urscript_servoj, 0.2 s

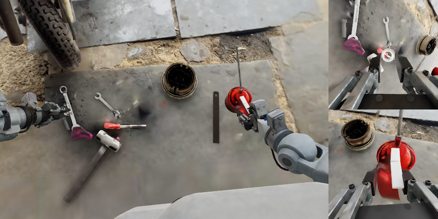R joints -74 26 -10 113 57 -12 23, 368 -241 173, 64 22 -74, 31 -95 -1, 36. L joints 45 -13 21 -87 -134 39 -13, 407 365 200, 27 -45 -85, 44 -73 52, 24. Camera 110 57 1192, 26 -3 -96, -10 -99 0
servoj([-1.3002, 0.4486, -0.1829, 1.9659, 0.9978, -0.2057, 0.3943]) # right
rq_move(164) # right
servoj([0.7878, -0.2274, 0.3642, -1.5207, -2.3404, 0.6799, -0.2271]) # left
rq_move(195) # left

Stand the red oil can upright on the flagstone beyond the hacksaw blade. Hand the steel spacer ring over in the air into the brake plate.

servoj([-1.3457, 0.3812, -0.1511, 1.9415, 1.0523, -0.1417, 0.3745]) # right
rq_move(255) # right
servoj([0.8006, -0.2382, 0.3680, -1.5443, -2.3442, 0.6889, -0.1843]) # left
rq_move(255) # left
